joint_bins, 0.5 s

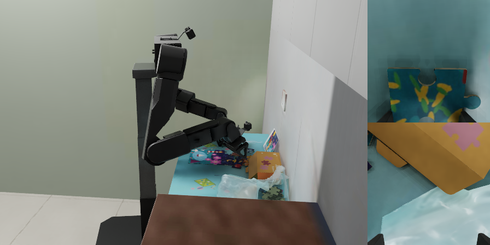R joints 11 19 5 -117 -21 11 74, 417 -200 141, 45 21 -87, 42 -91 -1, 62. L joints 5 -28 -36 93 28 15 -80, 409 215 12, 0 0 -100, -31 -95 0, 43. Torso joints 20. Base. Camera 55 -1615 811, 7 94 -34, 100 -8 0

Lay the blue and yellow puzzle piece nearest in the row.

128 128 128 128 128 128 128 158 131 119 118 140 137 142 120 100 128 128 128 128
